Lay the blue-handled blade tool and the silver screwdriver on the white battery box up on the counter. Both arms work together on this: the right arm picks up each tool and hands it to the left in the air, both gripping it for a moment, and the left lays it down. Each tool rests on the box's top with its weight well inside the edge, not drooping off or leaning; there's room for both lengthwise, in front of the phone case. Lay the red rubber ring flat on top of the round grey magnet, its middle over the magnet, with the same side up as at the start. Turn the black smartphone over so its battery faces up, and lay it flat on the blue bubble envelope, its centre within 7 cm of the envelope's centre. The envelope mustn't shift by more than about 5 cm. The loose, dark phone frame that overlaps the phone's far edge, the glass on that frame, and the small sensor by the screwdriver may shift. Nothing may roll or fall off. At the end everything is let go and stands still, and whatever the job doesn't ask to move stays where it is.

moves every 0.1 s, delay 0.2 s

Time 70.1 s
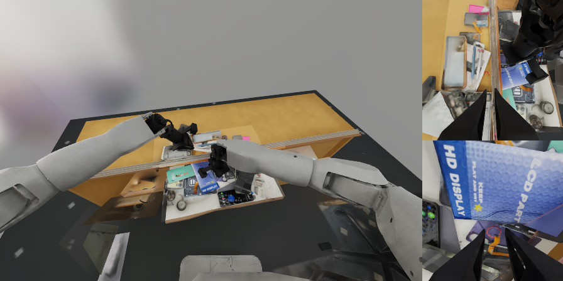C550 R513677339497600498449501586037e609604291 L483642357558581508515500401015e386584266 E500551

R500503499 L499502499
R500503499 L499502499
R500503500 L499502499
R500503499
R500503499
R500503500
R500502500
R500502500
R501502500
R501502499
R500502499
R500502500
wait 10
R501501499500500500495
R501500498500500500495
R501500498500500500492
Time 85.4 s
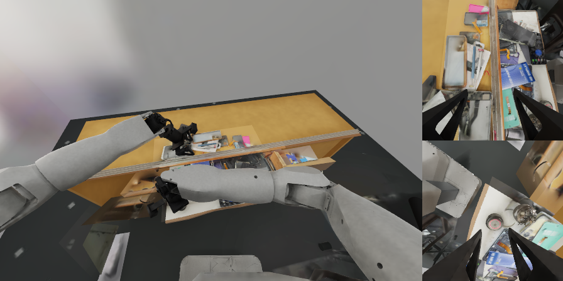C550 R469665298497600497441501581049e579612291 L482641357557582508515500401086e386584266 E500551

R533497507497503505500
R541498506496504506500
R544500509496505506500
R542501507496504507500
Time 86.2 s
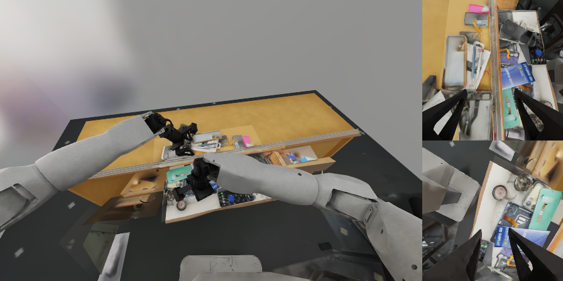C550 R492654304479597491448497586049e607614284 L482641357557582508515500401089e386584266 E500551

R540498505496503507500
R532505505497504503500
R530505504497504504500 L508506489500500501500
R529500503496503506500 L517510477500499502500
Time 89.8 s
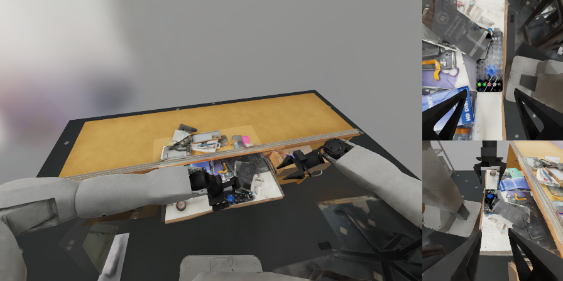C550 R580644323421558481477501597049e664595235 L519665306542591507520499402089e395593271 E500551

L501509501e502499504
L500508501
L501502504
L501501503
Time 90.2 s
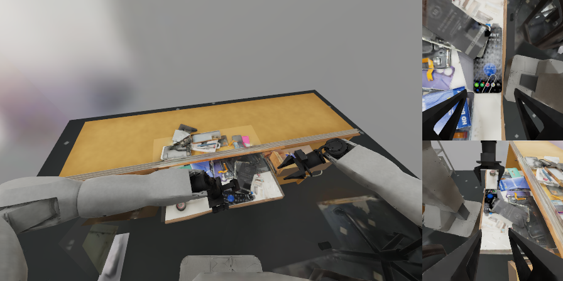C550 R580643324421558481478501597049e665595235 L519668305541591507520498402089e395592272 E500551

L501500502
L501501502
hold
L501501502
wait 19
R501502500 L505508502
L509513504
L512515503
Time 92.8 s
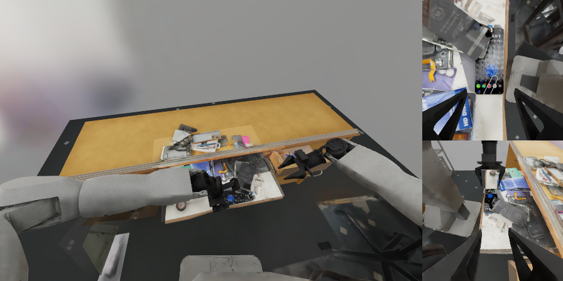C550 R580643324421558481478501598049e665595235 L519668306542591507520499402089e395593272 E500551

L508510499
L505510496
L503511498
L502513498
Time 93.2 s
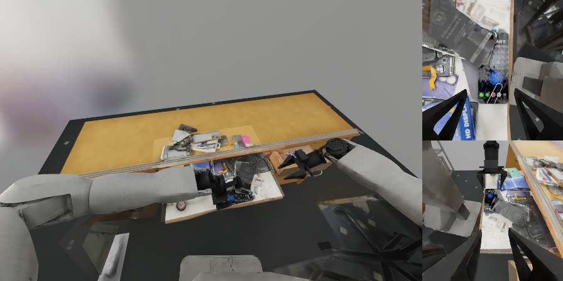C550 R581643324421558482478501598049e665595235 L523671309542590509520500402089e399595274 E500551

L502513498
L503509496
L501509496
L500510496
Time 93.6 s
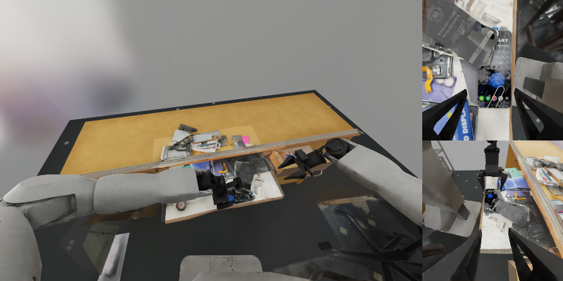C550 R581643324421558482478501598049e665595235 L524673310542590509521500402089e400596275 E500551

L499512497
L500509496
L500506496
L499504496
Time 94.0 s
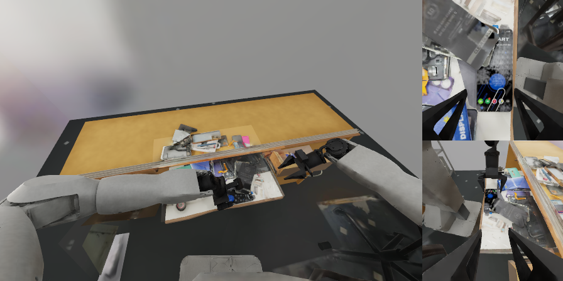C550 R581643323421558481478501598049e665595235 L524675310542590509521500402089e401597275 E500551

L499504496
L499503497
L500503498
L500502499e500506497
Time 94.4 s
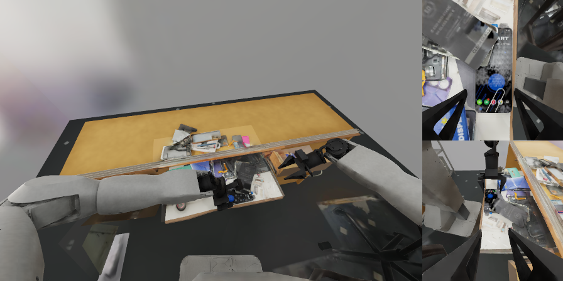C550 R581643323421558481478501598049e665595235 L524676310542590509520500402089e401597275 E500551

hold
L500502498
hold
hold
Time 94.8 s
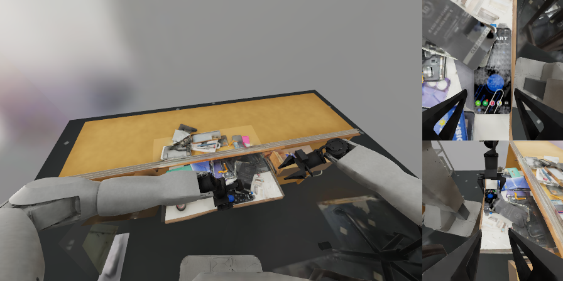C550 R581643323421558481478501598049e665595235 L524677309542590509520500402089e401598274 E500551

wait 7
L500502500
L500502500
hold
hold
hold
hold
hold
L500502500500499500460
L500503500500499500460
L499503500500500500460
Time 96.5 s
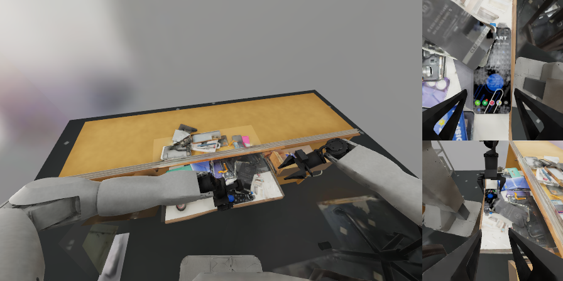C550 R581643323421558481478501598049e665595235 L524677309542590508520499402089e401598274 E500551

L500503500501500500460
L500502501501500500460
L500502500500500500460
hold
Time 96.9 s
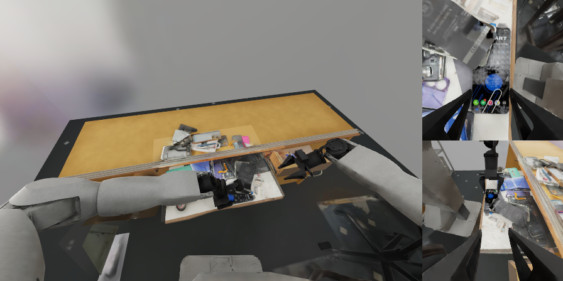C550 R581643323421558481478501598049e665595235 L524677309542590508521499402071e401598273 E500551

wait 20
R500501500496505506540 L500497499493500499490
R500501500492509511540 L500492499485500497490
R502505499489512513528 L501491497480500496490
R501506498489512513508 L500491501482499496490
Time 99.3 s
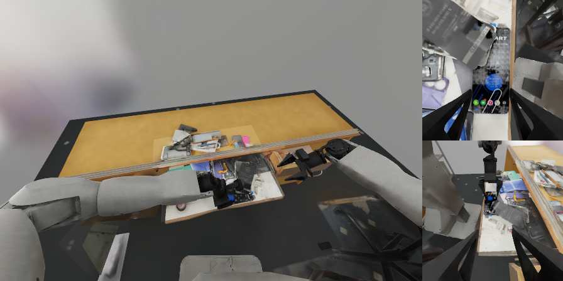C550 R580642324417553483481503598072e665595234 L524676308543590503520494402071e401598274 E500551

R500506497488511513500 L501493498482499496490
R500505497489511512500 L503492496481500496490
R500504499489512512500 L506494486485500497490
R500505497489511513500 L508494478490500498490
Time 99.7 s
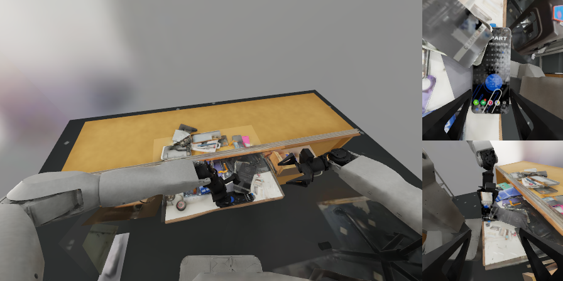C550 R581642324406534491496516599089e665597229 L524674306548585479520466408071e402596276 E500551

R500506497489511513500 L508487475492498495490
R499506498489511513500 L508478475490495490490
R498505497488511513500 L506469489491492487490
R499505497488511513500 L499468502492489487490e479493485
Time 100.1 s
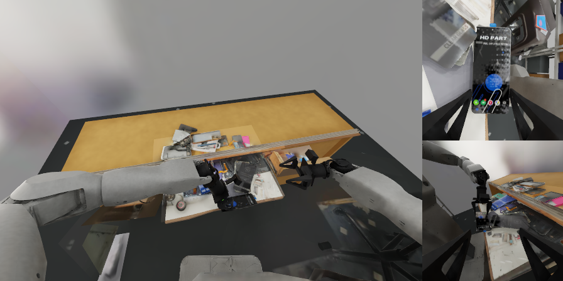C550 R582642324401516503508530595089e665599223 L527670299552579468520452414071e402596276 E500551

R499505497489511513500e494514481 L498471509492488486490e481491487
R499505497489511513500e492515480 L499473511492489485490
R497506497489511513500 L500479511492489485490
R497507495488511513500 L500484510492489485490
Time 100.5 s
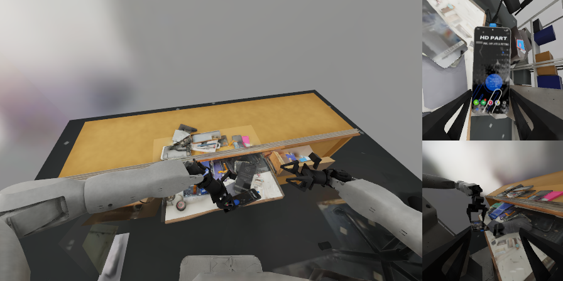C550 R583641324402500518516546588089e664601217 L527659299570565469522439424071e395595269 E500551

R497505496488511514500 L499491507491489486490
R498504496489511514500 L499492508491489486490
R498504497489511513500 L500490511491489485490
R498504496489511513500 L500490511491489485490
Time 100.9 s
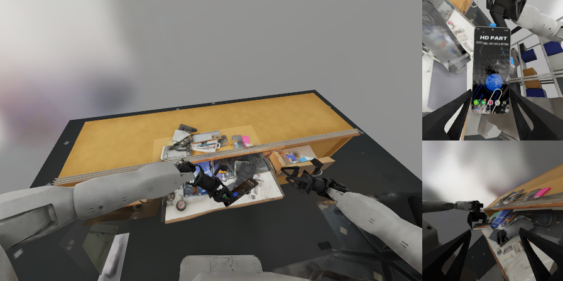C550 R583642324406488533519560577089e662605211 L526654303583550474521429432071e391596264 E500551

R496504496489510514500 L500490512491488485490
R494504496489511514500e486517477 L499491511492489485490
R488503496489511514500e482520475 L499491510492489485490
R483503495490511514500 L499491511492489485490
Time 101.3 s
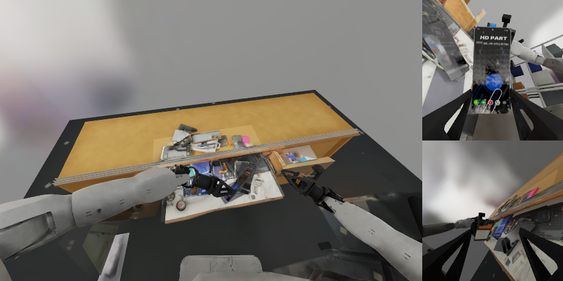C550 R584643324418477552519576562089e659608203 L527650308595528485516418446071e390599258 E500551

R471503494490510513500 L499490511492489485490
R463502494491510513500 L499491510492490486490
R470499495494506510500 L500493507495493490490
R469500495495505508500 L500493506496494491490
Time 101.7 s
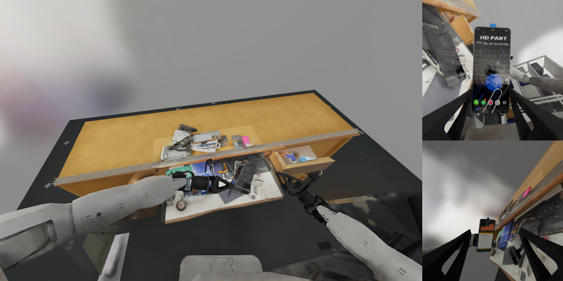C550 R577643324431473568514587548089e652615195 L526647312600509498507410457071e390603254 E500551

R467500497496505506500 L500492507496494490490
R463498498496506507500 L499489510496493489490
R470497496497503507500e474521490 L500493506497495493490
R471497498498503506500e473520491 L502494502499498495490
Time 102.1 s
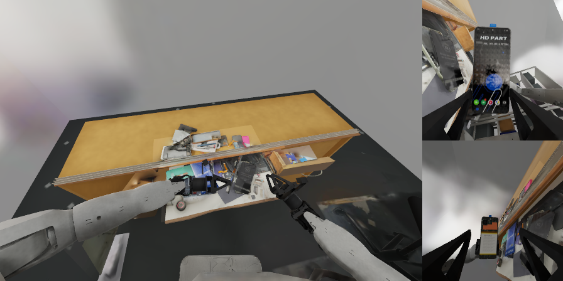C550 R567644323439473574510591541089e645620190 L525647314600500506502407463071e390605251 E500551

R473497502498504504500 L502494501500500497490
R471498502498503503500 L501493502
R474497500499501504500 L501494502
R482495503 L501495502
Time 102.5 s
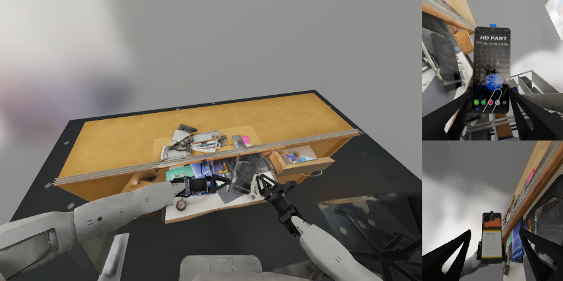C550 R554644321445473579505593535089e635628187 L525646315599496511499406466071e390606249 E500551

R486497505 L501496501
R487497505 L501498500
R489497504
R489498502e488508499
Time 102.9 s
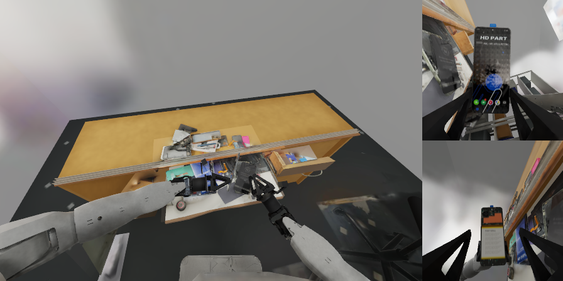C550 R548643322447472580503594535089e630631187 L525645316599494511498406466071e390606249 E500551

R490499502e488508499
R489499502500501501500
R491499502
R493498502
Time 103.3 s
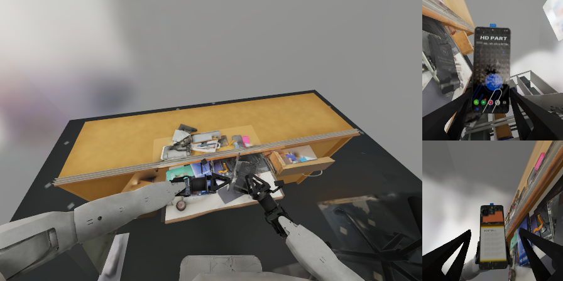C550 R544643322447472580503594535089e627633187 L525645316599494510498406466071e390606249 E500551

R496498502
R498499502
R498499501
R498499501
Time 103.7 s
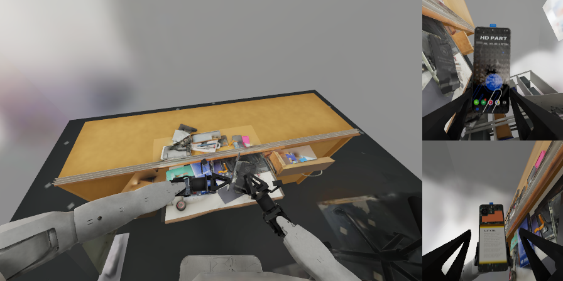C550 R542643323447472580503594534089e625634187 L525645316599494510498406466071e390606249 E500551

R498499501
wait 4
R490499503
R482498506
R482497506
R486497506
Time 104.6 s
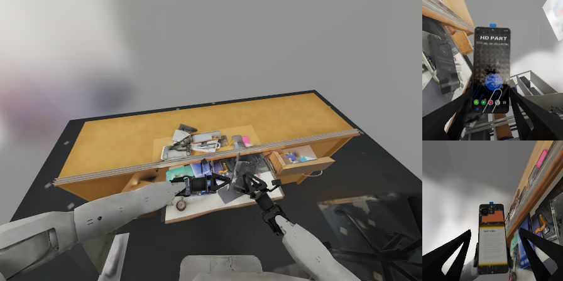C550 R540642323447472580503594534089e624635188 L525644316599494510498406466071e390606249 E500551

R490499505
R491500505
R491500504
R494501503
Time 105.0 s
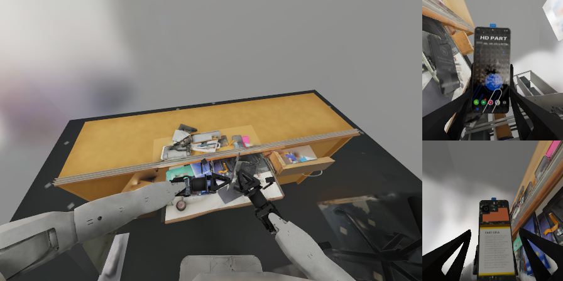C550 R534640325447471580503594535089e620637191 L525644316599494510498406466071e390606249 E500551

R495502503
R494502503
R493502502
R494501502
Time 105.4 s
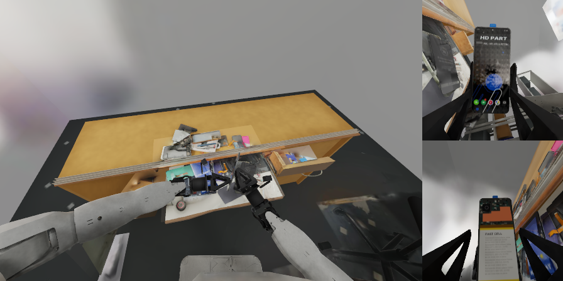C550 R532639326447471580502594535089e618639192 L525644316599494510498406466071e390606249 E500551

R498502502
R500503501
R501503500
R501504500
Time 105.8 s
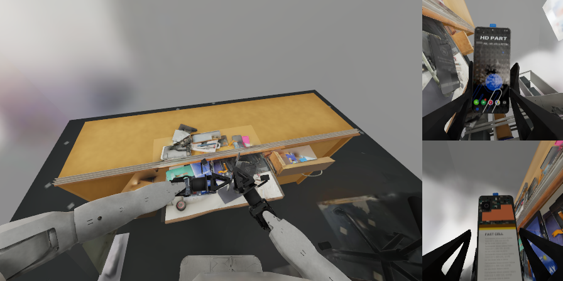C550 R529639327447471580502594535089e617640193 L525644316599494510498406466071e390606249 E500551

R501503500
R501503500
R500502500
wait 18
R500501500501500500460
R500502500501500500460
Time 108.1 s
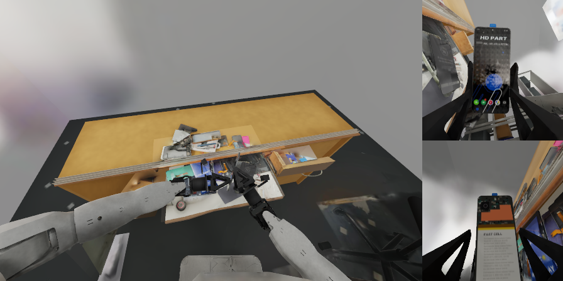C550 R529639327447471580503594535089e617640193 L525644316599494510498406466071e390606249 E500551

R500502500500500500460
R500501500500500500460 L499502501
R500501500500500500460 L499502501
R500501500501500500460 L500502500
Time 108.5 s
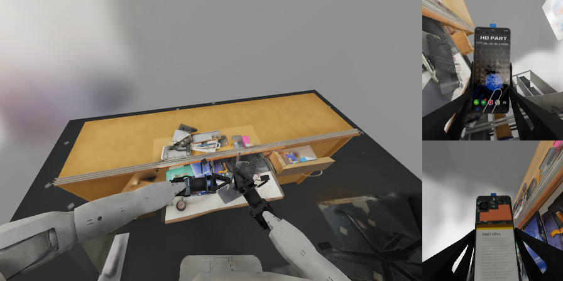C550 R529640327447471580503594535071e617640193 L525644316599493510497406465071e390606249 E500551

L500502501
L500502501
L500502500
L499502500
L500502500
L500502500
L500502500
L500502500
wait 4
L500501500500500500520
L500502500500500500520
L500502500500500500518
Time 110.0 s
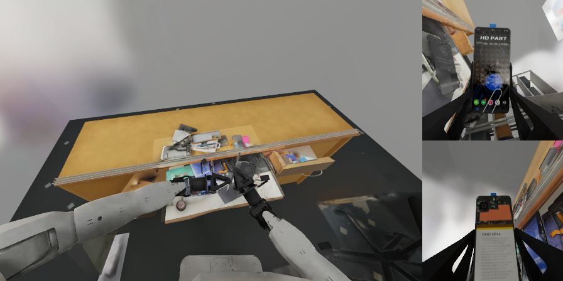C550 R529640327448471580503593536071e617640193 L525644316599493510497406465071e390606249 E500551

R501503501 L500504499
L499504499
L499504499
L500503500
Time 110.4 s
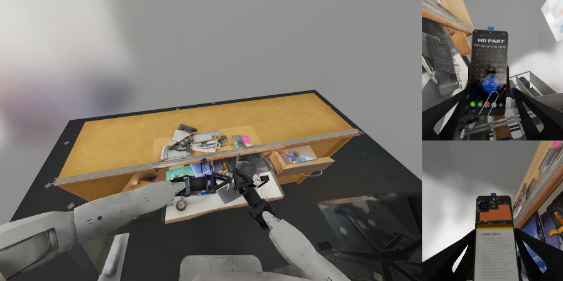C550 R529641327447471580504593536071e617640193 L525644316599493511497406466089e390606250 E500551

L489502500
L478501499
R495504500498499494490 L470498492
R490507499497498487490 L464498486
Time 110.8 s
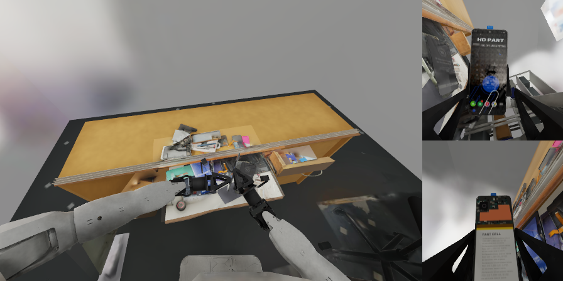C550 R529640327447471580504593536071e617640193 L524643316599492510496406465089e389606249 E500551

R491504498499497488490 L471498486
R495502500500497489490 L475496481
R494505501499498487490 L475494477
R492504500499498487490 L475491473e480484473
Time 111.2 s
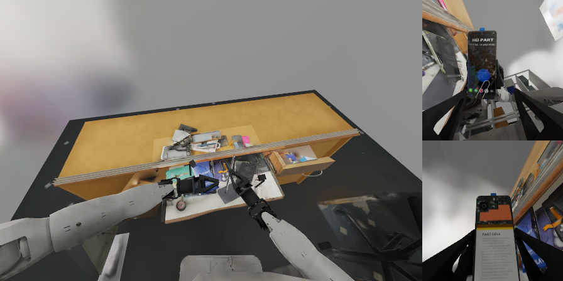C550 R526642326443480580513594532071e619639194 L513641313599493511497406465089e383600244 E500551

R491504499499497488490 L472493474e480483471
R490505499499497487490 L470496472
R492505500499498487490 L471498472
R491504501499497485490e504501510 L482499484
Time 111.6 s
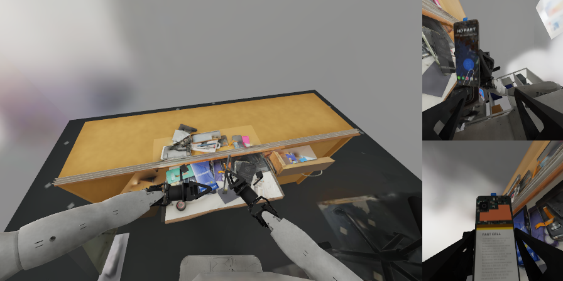C550 R522645326438495578530591530071e623637198 L504636303599492510496407464089e375593235 E500551

R488506500498497482490 L493500494
R486506500498497481490
R486505499498496482490
R488505501498496482490
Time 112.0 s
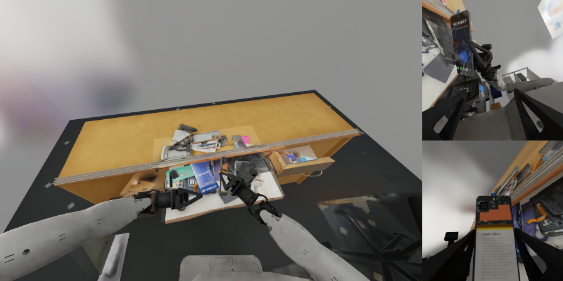C550 R518648325436513575549583528071e624637202 L496636297599494511498406465089e371586229 E500551

R489505502498497481490
R488504503499497481490
R487503503499497482490
R485505503498497482490
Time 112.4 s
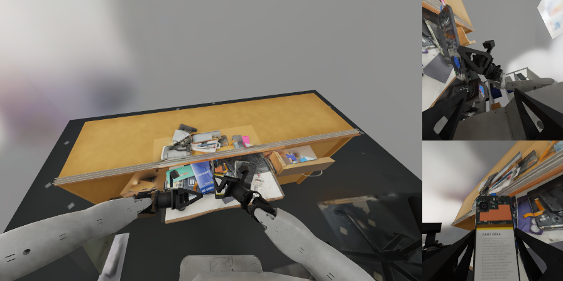C550 R513651324437531571566570527071e625637209 L497636297599493511498406465089e371586229 E500551

R484506503498497482490
R484507505499496482490e477511521
R485509507499497483490e473512520
R484514507498498482490
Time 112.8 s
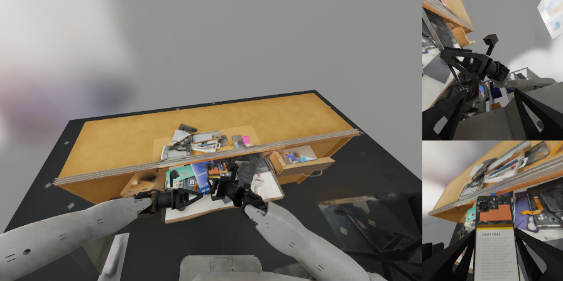C550 R507655323446552566582549529071e620640218 L497636297599493511498406465089e371586229 E500551

R484516508498497482490
R482517509497496482490
R485518512498498482490e463510519
R486520511498498484490e464510514
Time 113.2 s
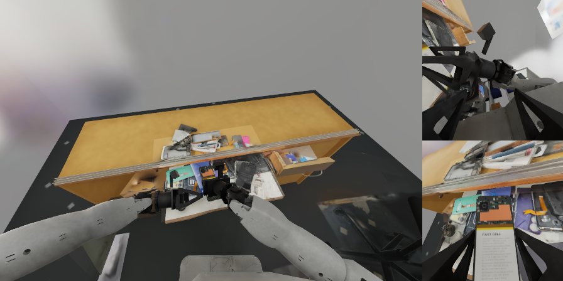C550 R502662324458567561590527533071e609643226 L497636297599493511497406465089e371586229 E500551

R485524508498498486490
R489520515499499492490
R494512522501500497490
R500505524
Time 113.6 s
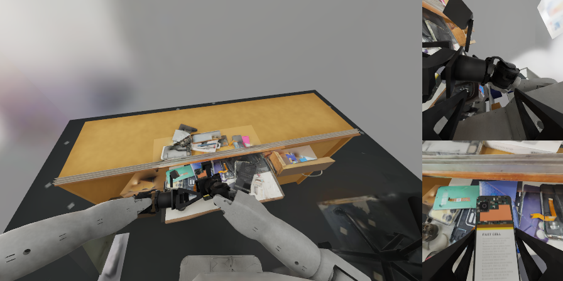C550 R496670327470577557593509536071e598645232 L497636297599493511497406465089e371586229 E500551

R502503522
R499504517
R498504514
R499504512
